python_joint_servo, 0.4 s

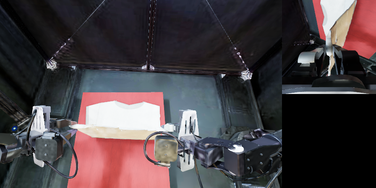R joints 20 -6 -7 -36 79 11, -24 -49 351, 42 52 -74, -86 -2 -50, 12. L joints -45 -33 19 44 96 -30, -30 228 349, 44 -54 -72, 86 3 50, 11. Camera -154 21 848, 45 1 -89, 6 -100 1
right.servo_j([0.346, -0.103, -0.115, -0.631, 1.376, 0.190])
right.gripper.move(0.012)
left.servo_j([-0.784, -0.568, 0.327, 0.762, 1.672, -0.532])
left.gripper.move(0.011)

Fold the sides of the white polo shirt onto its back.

right.servo_j([0.356, -0.099, -0.110, -0.639, 1.380, 0.198])
right.gripper.move(0.000)
left.servo_j([-0.789, -0.562, 0.329, 0.762, 1.674, -0.538])
left.gripper.move(0.000)
